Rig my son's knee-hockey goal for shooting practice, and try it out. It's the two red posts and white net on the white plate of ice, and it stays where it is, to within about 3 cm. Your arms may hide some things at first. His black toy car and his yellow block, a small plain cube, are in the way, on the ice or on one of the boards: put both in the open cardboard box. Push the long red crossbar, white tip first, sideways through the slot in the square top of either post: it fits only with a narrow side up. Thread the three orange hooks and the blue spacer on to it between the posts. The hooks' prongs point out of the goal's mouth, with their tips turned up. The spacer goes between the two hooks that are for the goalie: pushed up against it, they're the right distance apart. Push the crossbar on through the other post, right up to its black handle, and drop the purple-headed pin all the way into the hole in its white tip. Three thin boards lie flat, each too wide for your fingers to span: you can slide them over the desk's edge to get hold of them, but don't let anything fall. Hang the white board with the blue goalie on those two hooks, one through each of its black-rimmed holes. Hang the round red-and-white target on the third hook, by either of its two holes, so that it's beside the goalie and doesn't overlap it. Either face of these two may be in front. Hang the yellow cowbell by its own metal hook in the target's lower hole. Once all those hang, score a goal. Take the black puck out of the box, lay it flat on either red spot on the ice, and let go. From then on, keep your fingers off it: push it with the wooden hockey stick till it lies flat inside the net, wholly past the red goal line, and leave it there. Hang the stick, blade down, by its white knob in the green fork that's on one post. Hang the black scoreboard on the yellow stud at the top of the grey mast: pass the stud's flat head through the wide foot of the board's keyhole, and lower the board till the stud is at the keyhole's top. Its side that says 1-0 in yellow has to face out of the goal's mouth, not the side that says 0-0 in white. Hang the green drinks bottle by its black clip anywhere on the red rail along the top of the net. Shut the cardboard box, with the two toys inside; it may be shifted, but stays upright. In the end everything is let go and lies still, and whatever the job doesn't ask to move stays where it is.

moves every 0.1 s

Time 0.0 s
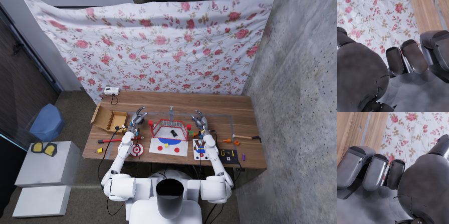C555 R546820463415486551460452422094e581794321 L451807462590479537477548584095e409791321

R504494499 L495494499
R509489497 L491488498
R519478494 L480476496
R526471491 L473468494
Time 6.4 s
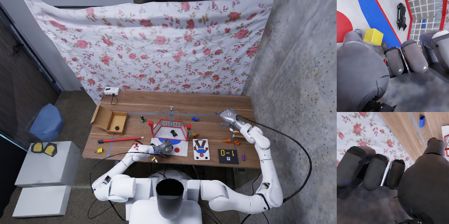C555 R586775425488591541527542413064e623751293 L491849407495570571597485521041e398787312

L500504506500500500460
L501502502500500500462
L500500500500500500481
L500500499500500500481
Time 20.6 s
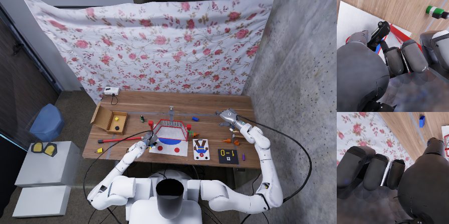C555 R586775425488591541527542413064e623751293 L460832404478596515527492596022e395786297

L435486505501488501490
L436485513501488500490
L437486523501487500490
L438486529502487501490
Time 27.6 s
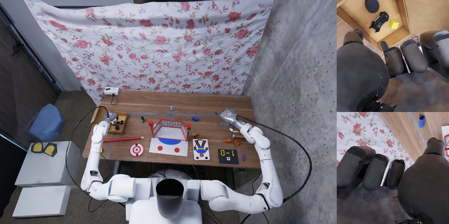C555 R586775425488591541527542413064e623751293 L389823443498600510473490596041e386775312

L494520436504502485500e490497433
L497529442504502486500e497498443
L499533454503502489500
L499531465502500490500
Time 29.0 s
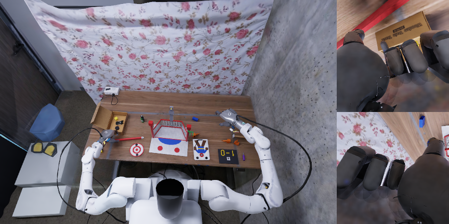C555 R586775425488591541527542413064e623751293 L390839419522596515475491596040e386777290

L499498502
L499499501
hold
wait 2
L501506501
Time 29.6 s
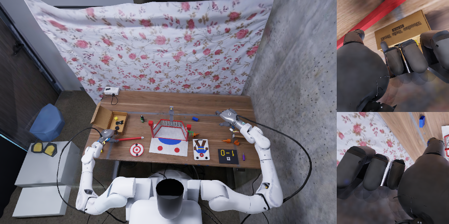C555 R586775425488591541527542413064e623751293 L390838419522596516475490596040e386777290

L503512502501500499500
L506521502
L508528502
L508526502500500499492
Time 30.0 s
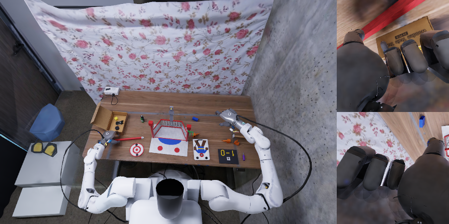C555 R586775425488591541527542413064e623751293 L391846420522596517474489596037e388779292

L508520503500500499492
L506514503500500499494
L505512503
L503507501500500500473
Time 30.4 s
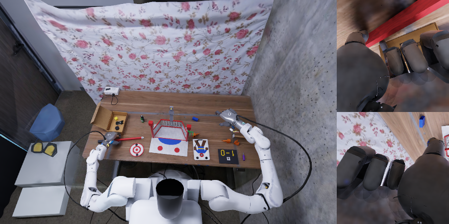C555 R586775425488591541527542413064e623751293 L393852421522596517474489596019e389781294

L503503500500500500474
L502501500500500500494
L502500500500500499494
L502500500500501499494
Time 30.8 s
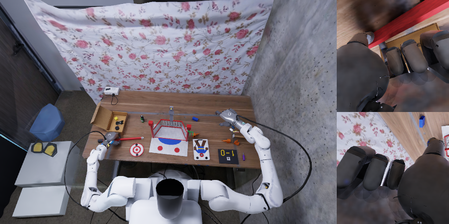C555 R586775425488591541527542413064e623751293 L393852421522596517474489596010e389781294

hold
hold
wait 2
L500492500
L500484500
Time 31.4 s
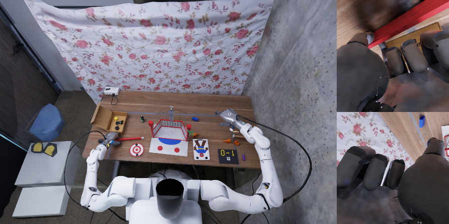C555 R586775425488591541527542413064e623751293 L394851421523596516475490596010e389781294

L499471501
L498463501
L500452504
L502445506501501500494
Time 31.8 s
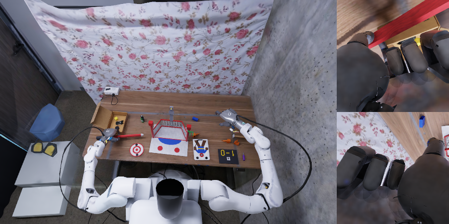C555 R586775425488591541527542413064e623751293 L394839422524596515475491596010e387778291

L504438511501502500494
L504436513501503500494
L506434516502504500494
L506433518502504500494
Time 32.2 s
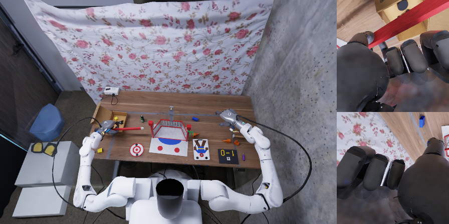C555 R586775425488591541527542413064e623751293 L397812426527595514479492597010e382772295

L508433520503505500494
L509434522503506501494e484475526
L511464521504508502494e488479525
L511494519504510503494
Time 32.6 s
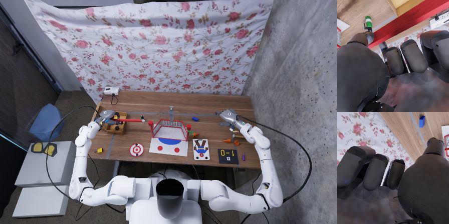C555 R586775425488591541527542413064e623751293 L402794434528595516489487599010e378766303

L509511509501507502494
L506506505
L504500502
L502499501
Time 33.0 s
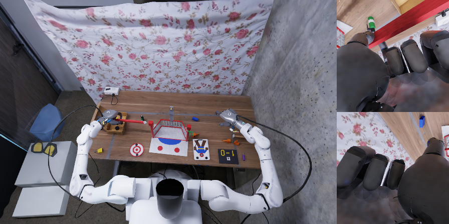C555 R586775425488591541527542413064e623751293 L405796435527595515494487599010e378765306

hold
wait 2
L503499500
L507500499
L510500498499501500494
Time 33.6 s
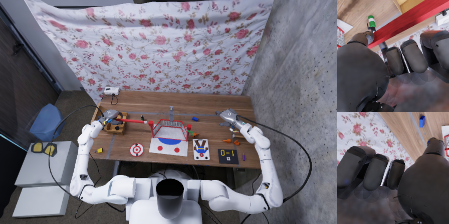C555 R586775425488591541527542413064e623751293 L407796435527595515494486599010e378765306

L510501498
L506500499
L506499499
L506501499
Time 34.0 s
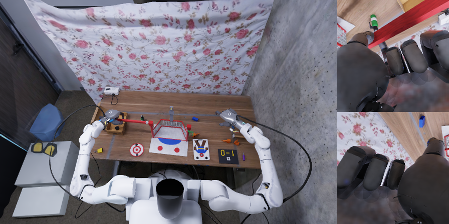C555 R586775425488591541527542413064e623751293 L409796435527595514494487599010e378766306

L507501499
L507501499
L508501498
L507501498
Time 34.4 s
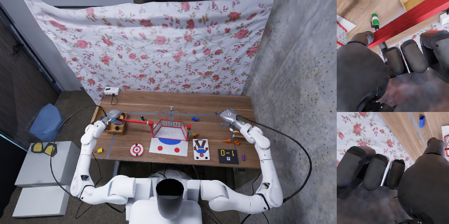C555 R586775425488591541527542413064e623751293 L412796434527595514494487599010e379766306

L505501499
L502500500
hold
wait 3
L509500499
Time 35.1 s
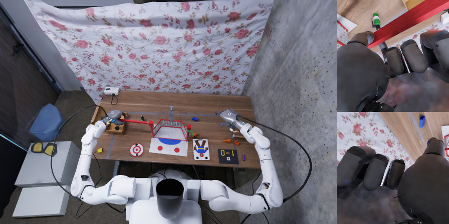C555 R586775425488591541527542413064e623751293 L413796434527595514494487599010e379767305

L517500498
L528500496
L531501495
L535501495
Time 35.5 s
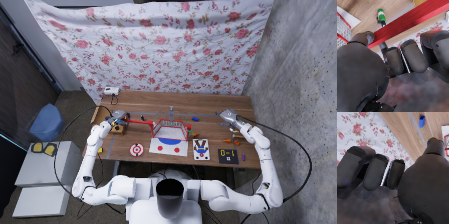C555 R586775425488591541527542413064e623751293 L422796433527595514493487599010e380769305

L536501495
L537501495
L537500495
L538500495
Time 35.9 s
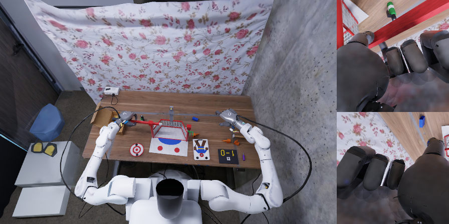C555 R586775425488591541527542413064e623751293 L436797432527595514493487599010e382772305

L538499495
L538499495
L537499495
L529499496
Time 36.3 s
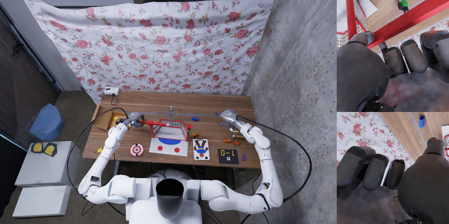C555 R586775425488591541527542413064e623751293 L448797430527595514493487599009e385775308

L521499497
L511500499
L505500499
hold
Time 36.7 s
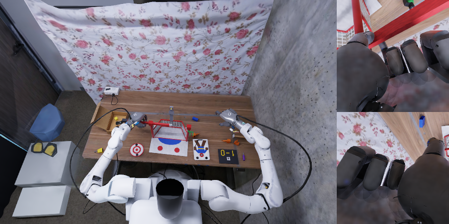C555 R586775425488591541527542413064e623751293 L453796429527595514494487599009e386776309

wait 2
R506506499499503502495
R512511497497505503495
R527525493493511505493
R539534491491515506495
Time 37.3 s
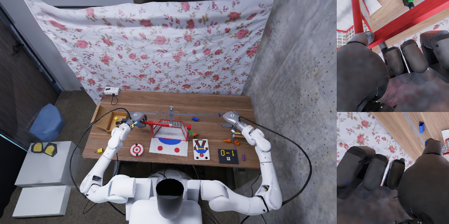C555 R593781423488592537515538409055e622754290 L453796429527595514494487599009e386776309

R546541488490517507494
R548541487490517508500
R548542487490516507495
R548543488490515507500
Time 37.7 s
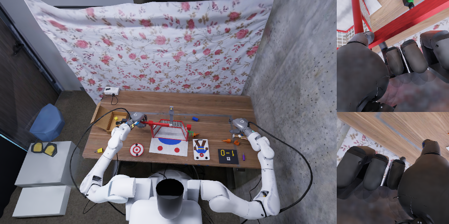C555 R610795419486595529493528404047e620758285 L453796429527595514494487599009e386776309

R546545489490515507494
R545548489490515507500e495511500
R540550490491515506495e495512503
R537550493492515506500
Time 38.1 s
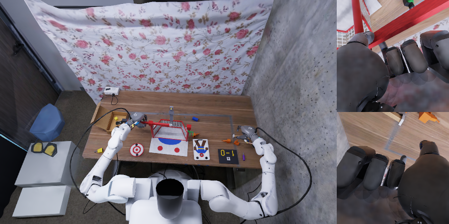C555 R630816414482597518468512406037e618762285 L453796429527595514494487599009e386776309

R528546496493512506500
R522541498494511505500
R513527500496507503500
R507516501498504502500
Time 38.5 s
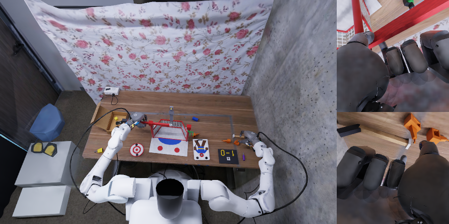C555 R637831413478597513456502410037e617765288 L453796429527595514494487599009e386776309

R504506502
R502502501
hold
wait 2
R499506501500501500500
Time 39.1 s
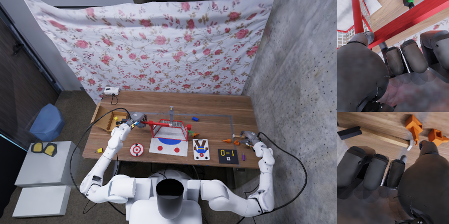C555 R638832413478597513455502411037e617766289 L453796429527595514494487599009e386776309

R498512501500503500500
R496522501500504500495
R493528501501504500495
R493526501500503500495
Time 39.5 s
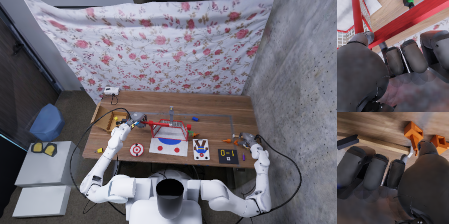C555 R637840413479597515450503413030e615769289 L453796429527595514494487599009e386776309

R493521502
R496514503500501500494
R498512503500501501495
R499506502500500501477
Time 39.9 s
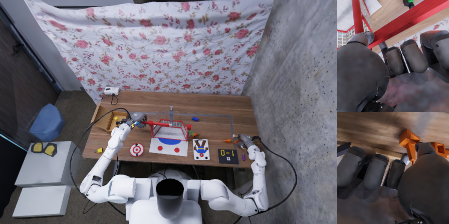C555 R635846414478597515449502414014e613772290 L453796429527595514494487599009e386776309

R499502501500500500479
hold
hold
hold
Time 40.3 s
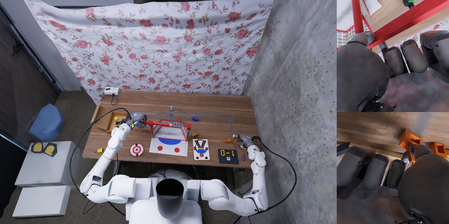C555 R635846415479596515449502414004e613772290 L453796429527595514494487599009e386776309

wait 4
R500491500
R500482500
R497467502501498499498
R494457503501497498498
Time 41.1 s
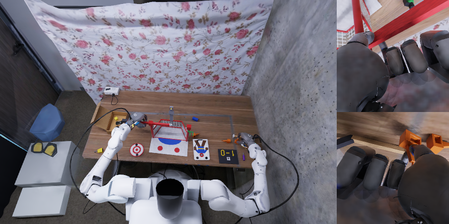C555 R634838415479597515450503413004e614769288 L453796429527595514494487599009e386776309

R482448507502492494498
R471445511502488491498
R462446513503486490498
R460448513503485489498
